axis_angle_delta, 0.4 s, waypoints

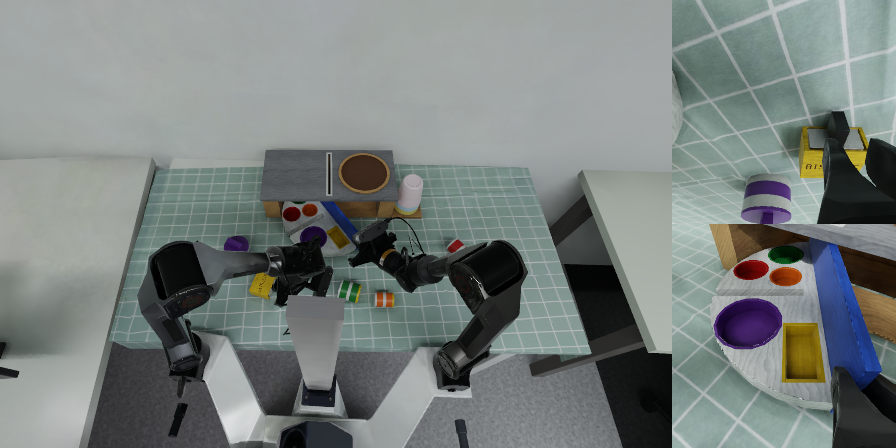R 309 -86 68, 67 49 -55, 59 -81 0, 8. L 175 105 59, 11 36 -92, -96 27 0, 23. Camera -162 -24 914, 52 0 -85, 3 -100 2

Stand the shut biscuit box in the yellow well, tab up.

right position: 0.4 0.3 0.3; rotation: 0.67 -0.73 0.14 1.0; gripper: 0.3
left position: 0.2 0.9 -1.8; rotation: 0.27 0.17 0.95 0.8; gripper: 2.3
